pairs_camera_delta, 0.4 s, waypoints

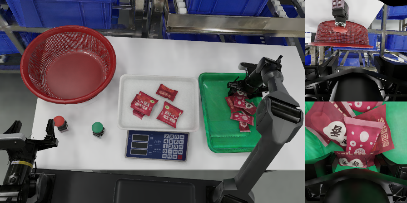R 378 -29 978, -9 40 91, -99 -13 -4, 70. L -368 72 707, -8 -75 65, -100 4 -7, 86. Camera 857, 10 -40 -91

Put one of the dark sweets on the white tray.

R: position x=+11 y=-49 z=-121 rotation rx=+10.2 ry=+3.6 rz=-0.5 grip=-6 | L: position x=+0 y=+0 z=+0
